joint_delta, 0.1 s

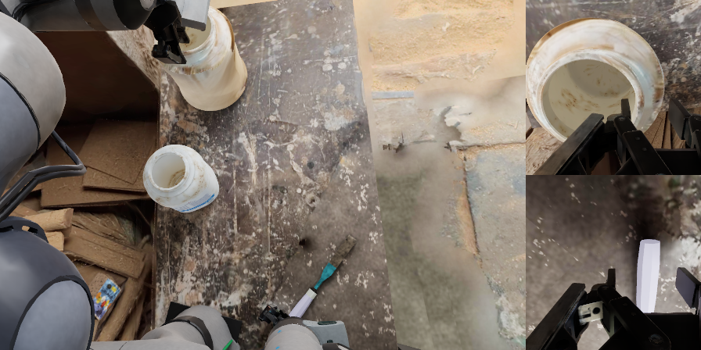R joints 116 9 -34 -155 9 166 98, 86 109 36, 4 6 -100, 41 91 8, 62. L joints 16 6 -4 -116 3 123 -88, 560 425 241, 0 3 -100, -99 -14 -1, 43. Camera 206 91 861, 21 18 -96, 23 -96 -13

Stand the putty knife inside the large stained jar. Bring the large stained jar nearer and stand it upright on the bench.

R484535530521538505473499 L500522501506503511497499
